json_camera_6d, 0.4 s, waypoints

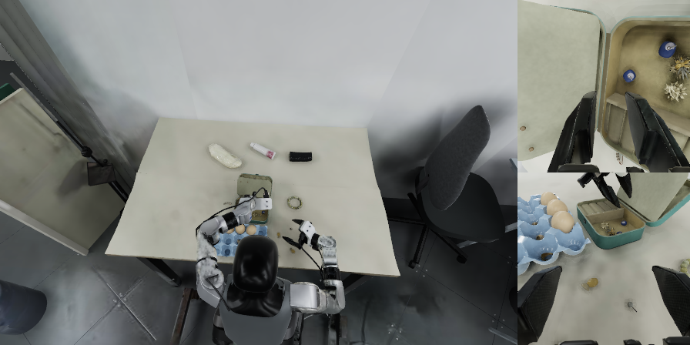R 129 239 1105, -81 -25 53, 53 -70 48, 82. L -16 131 1189, 20 0 98, -1 100 0, 26. Camera 1119, 1 -56 -83
{"right": {"position": [0.129, 0.239, 1.105], "rotation": [-0.247, -0.669, -0.701, 0.529, -0.699, 0.481], "gripper": 0.082}, "left": {"position": [-0.016, 0.131, 1.189], "rotation": [0.979, 0.008, -0.203, -0.008, 1.000, 0.001], "gripper": 0.026}}

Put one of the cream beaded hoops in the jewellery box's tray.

{"right": {"position": [0.129, 0.239, 1.105], "rotation": [-0.248, -0.669, -0.701, 0.529, -0.699, 0.481], "gripper": 0.082}, "left": {"position": [-0.043, 0.167, 1.124], "rotation": [0.972, 0.140, -0.187, -0.181, 0.957, -0.228], "gripper": 0.026}}
